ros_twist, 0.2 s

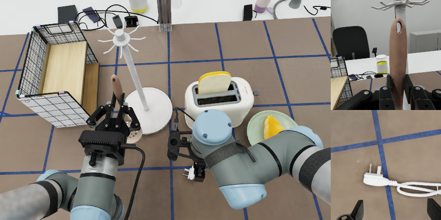R 323 -93 86, 0 0 -100, 99 -16 0, 87. L 447 125 305, 100 -7 -7, -8 -99 -8, 21. Camera 173 -21 803, 42 4 -90, -2 -100 -6

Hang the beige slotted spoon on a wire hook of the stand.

right_twist: {linear: {x: 0.000, y: 0.000, z: 0.000}, angular: {x: 0.00, y: 0.00, z: 0.00}}
right_gripper: {position: 0.087}
left_twist: {linear: {x: 0.004, y: -0.012, z: 0.036}, angular: {x: -0.12, y: -0.13, z: 0.12}}
left_gripper: {position: 0.000}
